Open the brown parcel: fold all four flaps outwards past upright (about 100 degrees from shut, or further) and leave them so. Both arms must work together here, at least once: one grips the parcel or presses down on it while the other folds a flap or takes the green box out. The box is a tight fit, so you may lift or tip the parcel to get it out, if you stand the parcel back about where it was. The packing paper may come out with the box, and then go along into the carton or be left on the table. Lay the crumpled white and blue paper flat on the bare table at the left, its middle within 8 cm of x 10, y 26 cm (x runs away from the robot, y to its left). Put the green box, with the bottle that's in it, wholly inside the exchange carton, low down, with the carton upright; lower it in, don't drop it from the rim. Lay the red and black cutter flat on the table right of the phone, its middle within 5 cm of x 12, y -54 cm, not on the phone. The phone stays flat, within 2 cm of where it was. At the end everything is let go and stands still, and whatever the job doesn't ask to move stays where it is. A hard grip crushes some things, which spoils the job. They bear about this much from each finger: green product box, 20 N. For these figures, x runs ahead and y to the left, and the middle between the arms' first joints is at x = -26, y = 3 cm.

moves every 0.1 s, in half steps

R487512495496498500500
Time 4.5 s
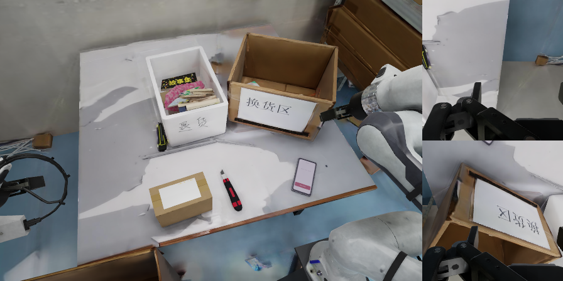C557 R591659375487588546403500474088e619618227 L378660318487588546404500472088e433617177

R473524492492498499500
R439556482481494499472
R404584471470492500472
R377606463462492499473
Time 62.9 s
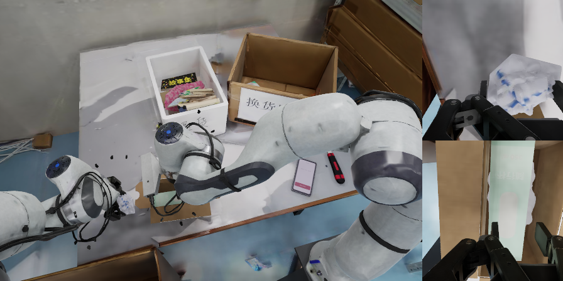C557 R471720340498600499482501598045e574599310 L419739332518598504486498599075e413591249

R486574510500512496500 L513620517495502509490
R490558511503506497500e464524517 L510568525495502507490
R490540511504504500500e470516502 L514526531
R490514511504504500500 L517502530
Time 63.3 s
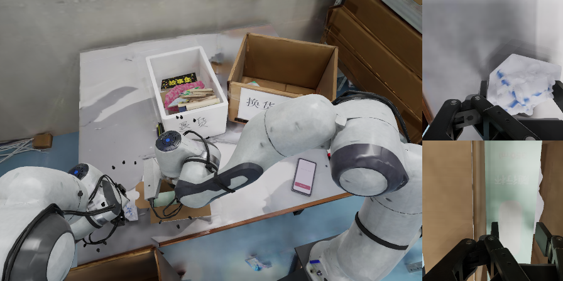C557 R471731341500600498485502599045e568603315 L417752332512599500487501599075e423595266

R489496507 L521490525504498495490
R490486505 L524488517503498492490
R492484505 L522490515502498494490
R493484506 L521492512
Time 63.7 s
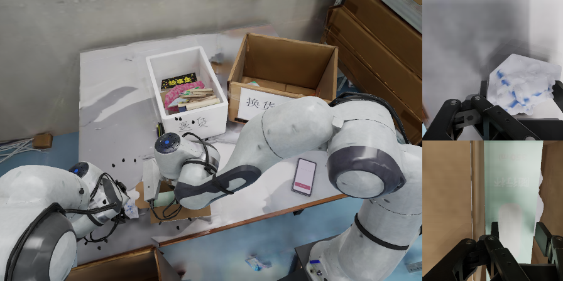C557 R470732341500600499484501599045e567603314 L418752334513599502487500599075e423595266

R493486506 L519492507
R496488505 L514496503
R499490502 L509496499
R503494499 L505498498
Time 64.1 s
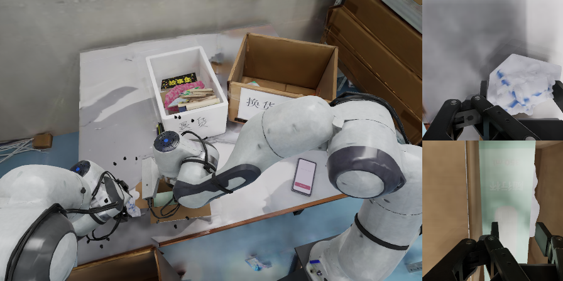C557 R469730341499600499486501599045e567603314 L420751335514599502487500599075e423595266

R505496498
R505496498
R503498497
R503496499
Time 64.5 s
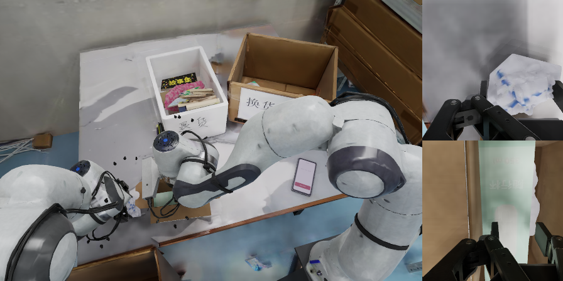C557 R469730341500600499486501599045e567603314 L420751335515599502487500599075e423595266

R501496498
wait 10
R503506503 L503516499
R502508507 L507532498
R500508506 L507540498
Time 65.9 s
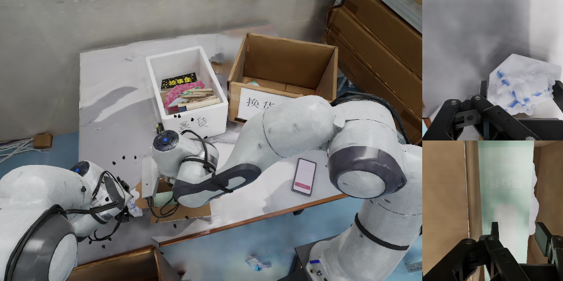C557 R469730342500600499487501599045e567603314 L422751334517599503484500599075e424595266

R500508504 L498548499
R499508502e490500488 L485548501500504506490
R499508502e487500484 L478546507499504508490
R498508499500498500540 L476538513499504508514
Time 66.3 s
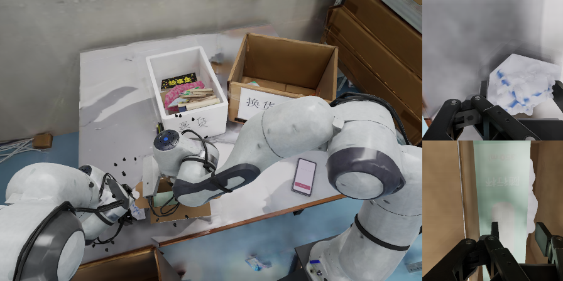C557 R470731343501600499488501599046e567603314 L424754333518598502484501599075e425596269

R494504498502496501540 L478530513499504508513
R492500497501496503540 L480526514502506507513
R494498500499496502529 L481524512502506507510
R497498501499498502516 L481524510502504507500
